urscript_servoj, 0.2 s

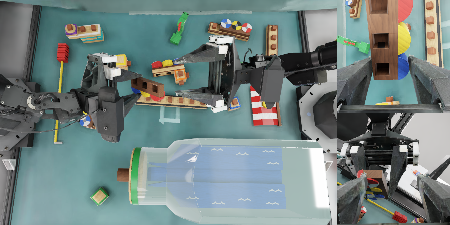R joints -17 6 52 -28 -73 -22, 37 -26 234, -18 96 19, 82 4 57, 55. L joints -10 -11 45 74 32 -51, 38 75 176, 39 -70 -60, -82 4 -58, 37. Camera -126 4 667, 21 -1 -98, 1 -100 1
servoj([-0.2889, 0.1117, 0.9029, -0.4895, -1.2681, -0.3844]) # right
rq_move(39) # right
servoj([-0.1767, -0.2001, 0.7781, 1.2855, 0.5643, -0.8835]) # left
rq_move(111) # left

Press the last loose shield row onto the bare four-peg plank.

servoj([-0.3559, 0.3289, 0.8437, -0.5887, -1.5223, -0.4622]) # right
rq_move(44) # right
servoj([-0.1690, -0.2083, 0.7561, 1.2992, 0.5617, -0.8901]) # left
rq_move(255) # left
